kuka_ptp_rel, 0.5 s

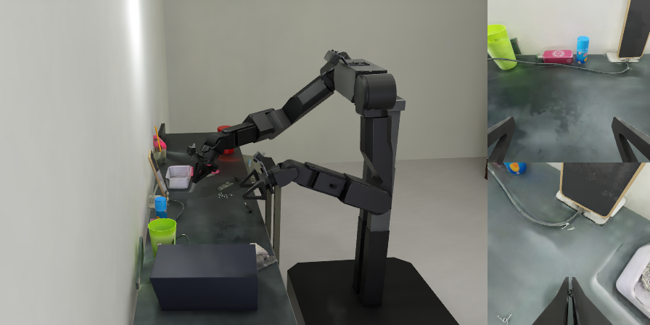R joints -48 15 54 -63 -44 -1 49, 604 -37 62, 51 37 -77, 59 -81 0, 3. L joints -2 -5 1 113 4 1 -43, 438 234 128, 92 2 -39, 1 -100 -2, 99. Camera 586 1792 799, -9 -94 -34, -100 9 0

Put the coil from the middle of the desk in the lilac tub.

R: PTP_REL {A1 -5.16, A2 1.79, A3 -1.23, A4 8.92, A5 -2.24, A6 3.71, A7 2.92}
R: GRIP(0.0)
